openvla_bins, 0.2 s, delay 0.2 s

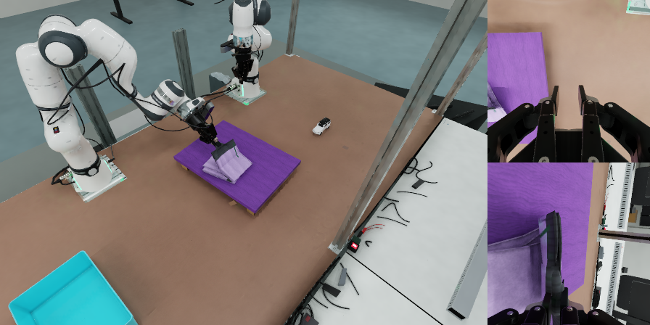R -117 -79 1215, 67 74 0, 42 -38 -82, 12. L -3 -405 1344, 0 68 73, 64 -56 53, 30. Camera 1018, 0 -68 -73

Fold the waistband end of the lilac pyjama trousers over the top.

126 131 133 128 128 128 0 128 128 128 128 128 128 87
